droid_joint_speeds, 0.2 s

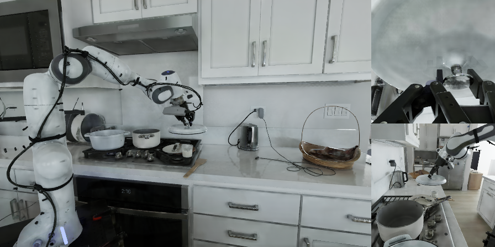R joints 8 -1 -2 -115 19 145 -35, 668 96 237, 49 25 -83, -46 89 0, 34. Camera 79 -820 398, 52 84 -14, 85 -53 -1

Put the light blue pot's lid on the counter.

[-0.17, 0.55, -0.15, 0.53, 0.02, 0.03, 0.09, 1.00]
